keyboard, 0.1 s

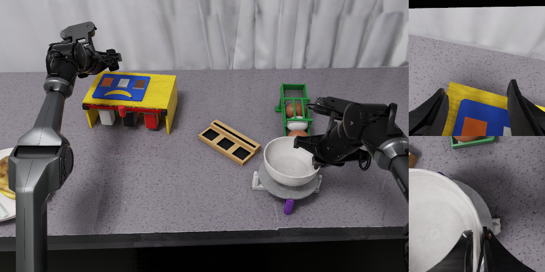R 252 614 570, -10 90 42, 98 17 -14, 8. L -274 584 895, 8 60 79, 98 -21 6, 61. Camera 726, 0 69 72, 100 0 0

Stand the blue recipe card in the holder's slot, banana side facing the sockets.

R> f3 x8 L> x1
